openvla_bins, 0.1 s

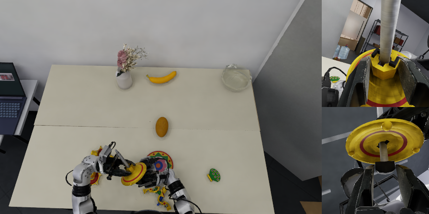R -82 263 827, -46 -30 -84, -86 40 33, 26. L -108 219 798, 93 1 -36, -30 57 -76, 32. Camera 1107, -2 -46 -89

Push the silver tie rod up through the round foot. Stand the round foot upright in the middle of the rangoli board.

127 127 128 128 128 128 0 128 128 128 128 128 128 0
